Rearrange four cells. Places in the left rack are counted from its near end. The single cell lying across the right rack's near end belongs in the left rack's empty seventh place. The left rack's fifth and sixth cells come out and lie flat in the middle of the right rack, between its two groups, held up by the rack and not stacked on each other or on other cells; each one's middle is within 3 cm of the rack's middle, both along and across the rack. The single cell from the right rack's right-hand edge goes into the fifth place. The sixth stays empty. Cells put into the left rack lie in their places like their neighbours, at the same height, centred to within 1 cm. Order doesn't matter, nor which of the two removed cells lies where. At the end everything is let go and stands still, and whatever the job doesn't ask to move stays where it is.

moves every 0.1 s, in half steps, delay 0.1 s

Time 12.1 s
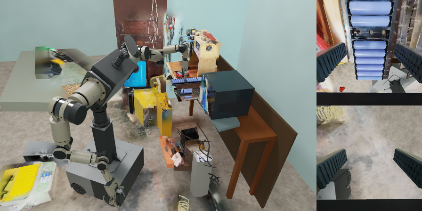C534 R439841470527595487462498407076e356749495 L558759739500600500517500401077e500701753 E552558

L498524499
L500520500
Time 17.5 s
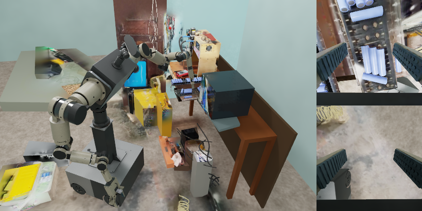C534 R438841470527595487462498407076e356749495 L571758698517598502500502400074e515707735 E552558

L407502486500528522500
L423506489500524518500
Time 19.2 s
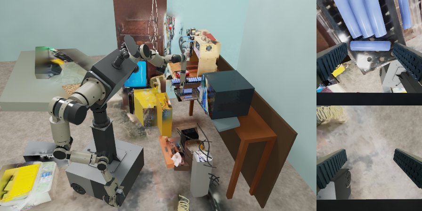C534 R439841470527595487462498407076e356749495 L551767695500600500479500402074e511713737 E552558

L500502500500500500480
L500500500500500500486
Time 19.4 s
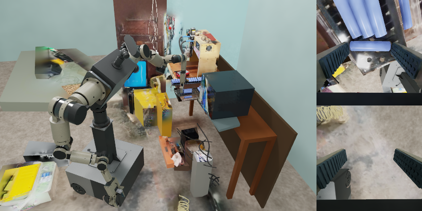C534 R439841470527595487462498407076e356749495 L551767695500600500479500402067e511713737 E552558

L500500500499500502490
L500500500499500502490
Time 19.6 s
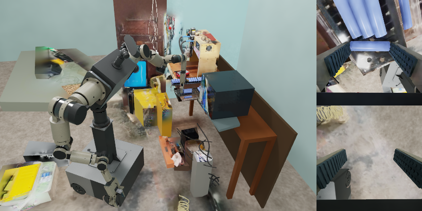C534 R439841470527595487462498407076e356749495 L551767695500600500479500402065e511713737 E552558

L500500500500500500490
L497494501
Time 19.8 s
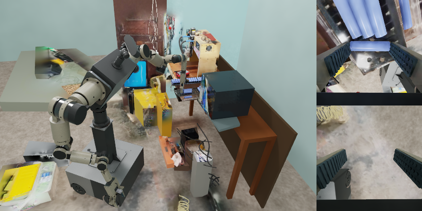C534 R439841470527595487462498407076e356749495 L551767695500600500479500402065e511713737 E552558

L497488501
L502476501
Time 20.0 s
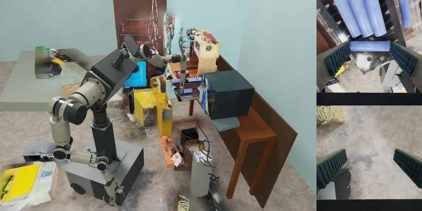C534 R439841470527595487462498407076e356749495 L550766695500600500479500402065e511712737 E552558

L503468499
L503480499e506500492
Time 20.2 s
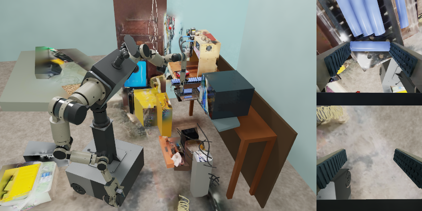C534 R439841470527595487462498407076e356749495 L551763695499600500479500402065e512712736 E552558

L500496500e501506494
hold
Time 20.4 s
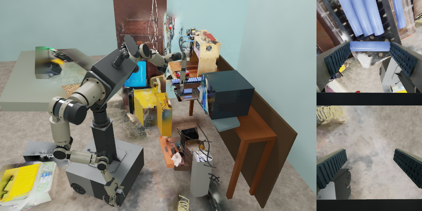C534 R439841470527595487462498407076e356749495 L551762695500600500479500402065e512711736 E552558

hold
hold
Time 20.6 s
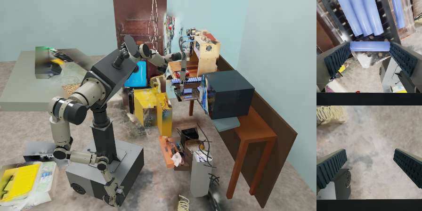C534 R439841470527595487462498407076e356749495 L551762695500600500479500402065e512711736 E552558

L500484500
L500468500
L512468535501490498490
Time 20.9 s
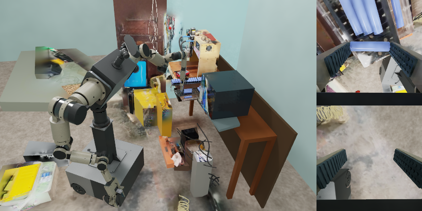C534 R439841470527595487462498407076e356749495 L550759695499600500479500402065e513710736 E552558

L521472570501482498490
L525486594500478500490
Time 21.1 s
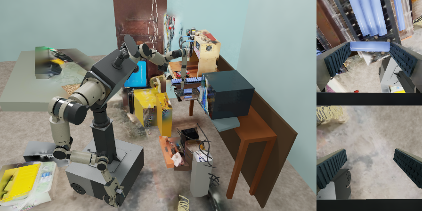C534 R438841470527595487462498407076e356749495 L553755702500600500485500401065e512707739 E552558

L527498609500474500490
L526500612500472500490
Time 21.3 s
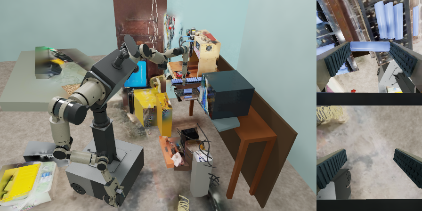C534 R438841470527595487462498407076e356749495 L556755714500600500495500400065e509705744 E552558

L528500613500472500490
L525502601502476501490
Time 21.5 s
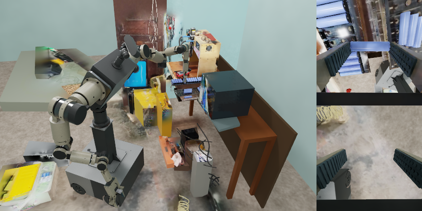C534 R438841470527595487462498407076e356749494 L559755724500600500504500400065e507703746 E552558

L522506588500478500490
L514516553500486500490
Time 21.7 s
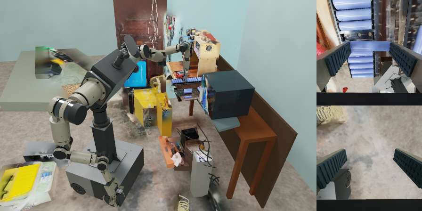C534 R439841470527595487462498407076e356749494 L562755737501600500515500401065e505701749 E552558

L505524522
L500514509
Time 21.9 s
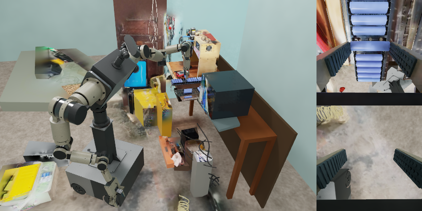C534 R439841470527595487462498407076e356749494 L563758740500600500517500401065e504701749 E552558

hold
hold
